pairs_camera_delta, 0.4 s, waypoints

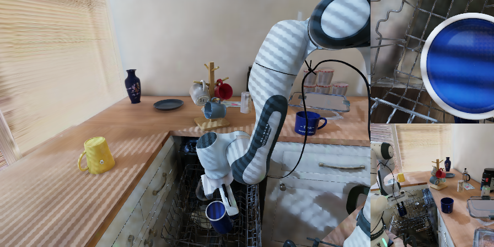R 184 328 788, 35 80 49, -8 -49 87, 15. Camera 478, -7 -91 -40

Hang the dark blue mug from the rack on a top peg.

position x=-2 y=-21 z=-18 rotation rx=-0.4 ry=+0.1 rz=-0.1 grip=-15
